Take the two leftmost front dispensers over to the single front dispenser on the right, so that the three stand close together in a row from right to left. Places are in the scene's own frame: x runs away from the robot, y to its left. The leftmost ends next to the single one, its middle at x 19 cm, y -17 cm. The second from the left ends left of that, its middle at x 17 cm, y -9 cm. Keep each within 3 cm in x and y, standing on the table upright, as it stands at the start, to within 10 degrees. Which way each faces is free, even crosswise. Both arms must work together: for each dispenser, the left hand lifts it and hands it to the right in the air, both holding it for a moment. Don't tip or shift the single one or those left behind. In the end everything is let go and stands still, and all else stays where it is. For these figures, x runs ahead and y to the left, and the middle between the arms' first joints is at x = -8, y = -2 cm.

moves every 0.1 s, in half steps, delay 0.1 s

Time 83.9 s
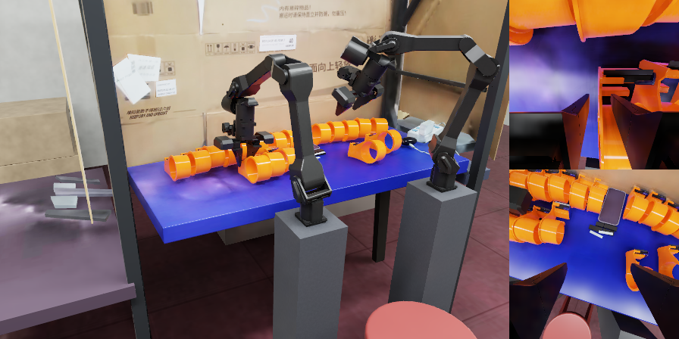C524 R570592569466585540575498566080 L491634557496600493587507549027

L500506500500500500473
L500500500500500500488
hold
hold
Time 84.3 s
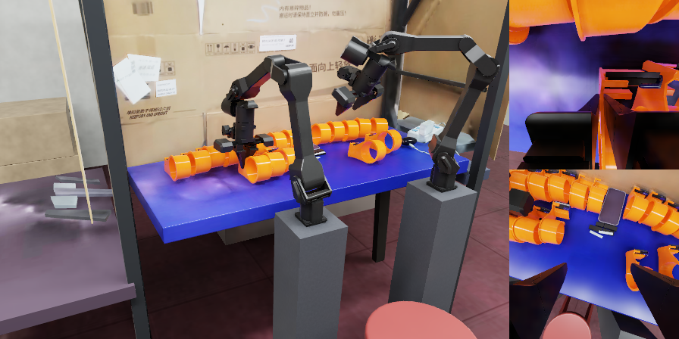C524 R570592569466585540575498566080 L490635557496600493587507549002

hold
L499488499
L497474500
L494446500
L495426497
L496408498503500497498
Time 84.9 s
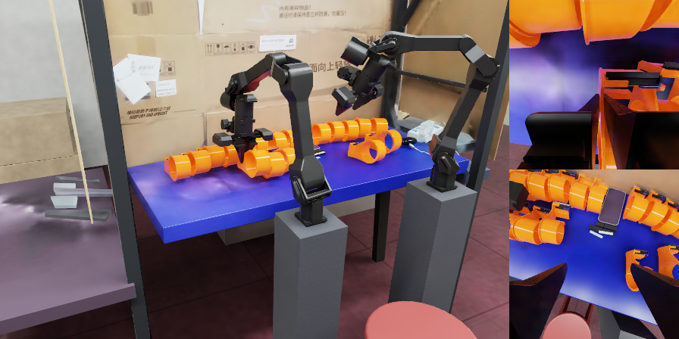C524 R570592569466585540575498566080 L490628557496600493587507549002

L499402499505500493498
L500414500506500492498
L501430499505500490498
L500464500503500495498
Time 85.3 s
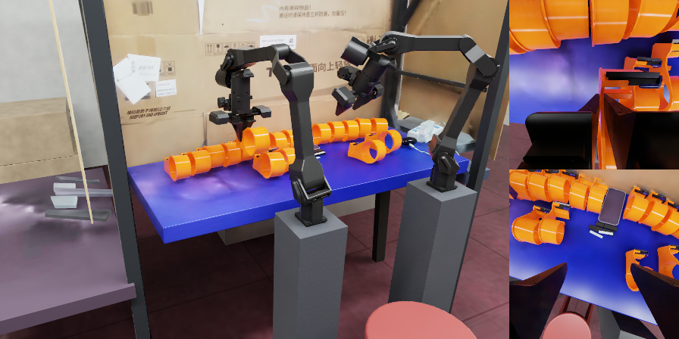C524 R570592569466585540575498566080 L489611557500600496587502550002

L500488500
hold
hold
hold
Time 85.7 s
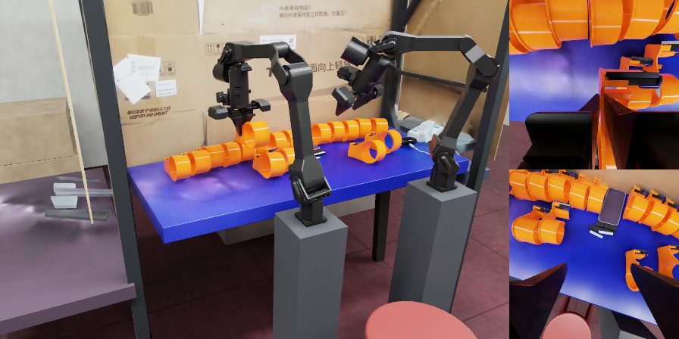C524 R570592569466585540575498566080 L489608557502600497587500550002

hold
L504500504
L517500517500498500498
L536500535500496500498
L557500549500492500498
L573500558500490500498
